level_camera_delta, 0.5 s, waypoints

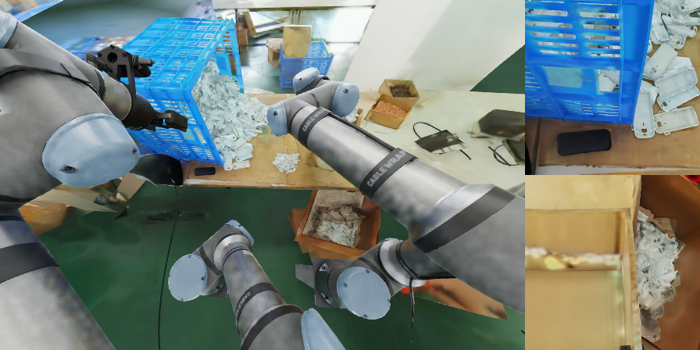R 234 546 395, 38 90 -22, 11 -28 -95, 4. L -273 320 331, 1 87 50, 100 2 -4, 87. Camera 758, -3 88 48, 100 3 0

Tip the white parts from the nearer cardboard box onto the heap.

R640604495541469456496
